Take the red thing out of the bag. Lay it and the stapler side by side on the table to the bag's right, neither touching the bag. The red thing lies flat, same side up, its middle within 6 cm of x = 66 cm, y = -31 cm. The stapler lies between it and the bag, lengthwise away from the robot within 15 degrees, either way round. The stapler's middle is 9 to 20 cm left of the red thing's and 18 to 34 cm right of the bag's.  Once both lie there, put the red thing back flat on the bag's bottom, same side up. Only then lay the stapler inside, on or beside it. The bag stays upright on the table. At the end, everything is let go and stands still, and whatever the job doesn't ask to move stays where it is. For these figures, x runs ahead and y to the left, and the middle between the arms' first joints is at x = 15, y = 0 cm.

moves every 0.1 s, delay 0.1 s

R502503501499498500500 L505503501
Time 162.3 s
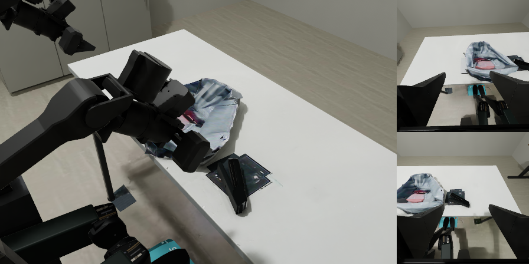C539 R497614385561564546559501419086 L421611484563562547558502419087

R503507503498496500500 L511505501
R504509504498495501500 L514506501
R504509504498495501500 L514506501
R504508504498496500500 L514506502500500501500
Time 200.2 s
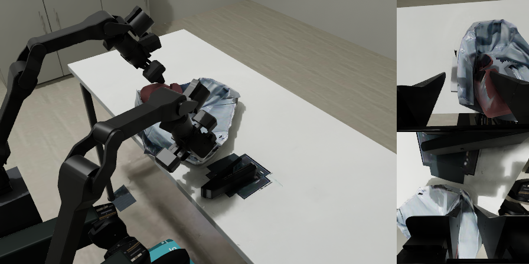C539 R493672437518593533434536434017 L463650505543583535559503420087

L499485488503497492500
L502490485503497494500
R498499502 L503497484503497496500
R498499501 L503497485503497496500
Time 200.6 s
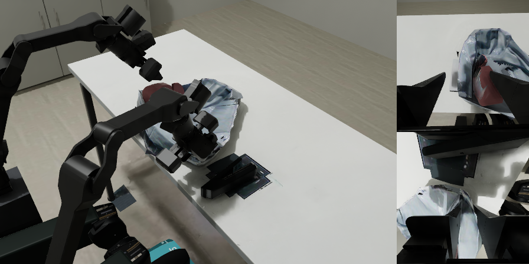C539 R494672436519593533433536435017 L462645501549577541563502422087

L503496486503498496500
L502498487503498496500
L501500488503498496500
L501501488503498496500
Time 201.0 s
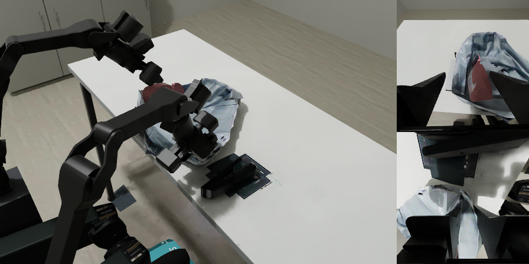C539 R494672436519593532433536435017 L463645497551572547566502425087

L502500489503498496500
L502500490502499497500
L501499491502499497500
L501499494
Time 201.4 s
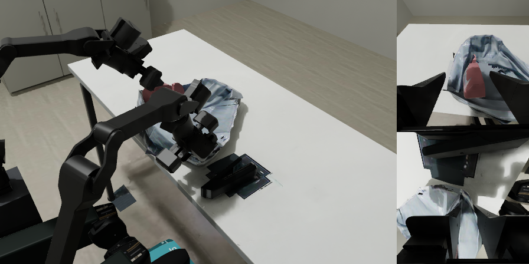C539 R494672436519593532433536435017 L463645493553568551568502427087

L500501496503499497500
L500502494504500495500
L500502494505499494500
L501502494504500495500
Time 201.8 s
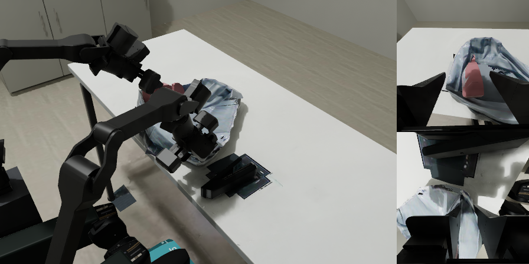C539 R494672436519593533433536435017 L463645491555563555569502428087

L500502495504500496500
L500502495503500496500
L500502497502500498500
L500501497502500498500
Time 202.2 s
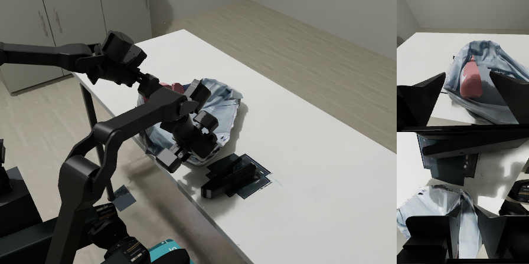C539 R494672436519593533433536435017 L463646490558556559570502429087

L500502496502501497500
L500503495502501496500
L500503495502501496500
L500502495503501496500
